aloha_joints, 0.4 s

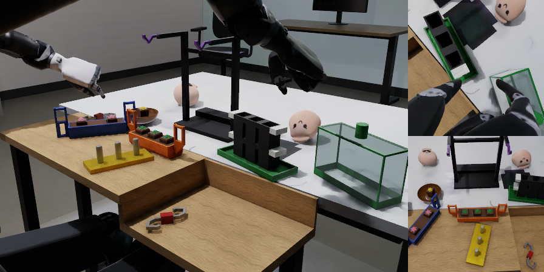R joints -107 -46 138 16 106 21 -29, 603 -332 204, 33 30 -89, 78 -62 9, 44, tips -4 90 170, -5 152 186, -15 93 120, -33 96 122, -55 97 119. L joints -63 63 -85 32 67 -21 41, 535 342 82, 58 14 -81, 24 -97 0, 34, tips -1 109 159, -1 165 168, 8 104 106, 27 105 107, 46 109 110. Camera -155 -801 418, 67 66 -34, 70 -72 -1
[-1.092, 1.101, -1.487, 0.557, 1.178, -0.369, 0.708, 0.38, -0.001, 0.109, 0.159, -0.001, 0.165, 0.168, 0.008, 0.104, 0.106, 0.027, 0.105, 0.107, 0.046, 0.109, 0.110, -1.860, -0.810, 2.404, 0.286, 1.846, 0.373, -0.511, 0.51, -0.004, 0.090, 0.170, -0.005, 0.152, 0.186, -0.015, 0.093, 0.120, -0.033, 0.096, 0.122, -0.055, 0.097, 0.119]

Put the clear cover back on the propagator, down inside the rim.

[-1.092, 1.101, -1.487, 0.557, 1.178, -0.369, 0.708, 0.38, -0.001, 0.109, 0.159, -0.001, 0.166, 0.168, 0.008, 0.104, 0.106, 0.027, 0.105, 0.107, 0.046, 0.109, 0.110, -1.803, -0.871, 2.380, 0.366, 1.952, 0.368, -0.540, 0.57, -0.004, 0.091, 0.170, -0.005, 0.151, 0.186, -0.015, 0.093, 0.120, -0.033, 0.096, 0.122, -0.055, 0.097, 0.119]
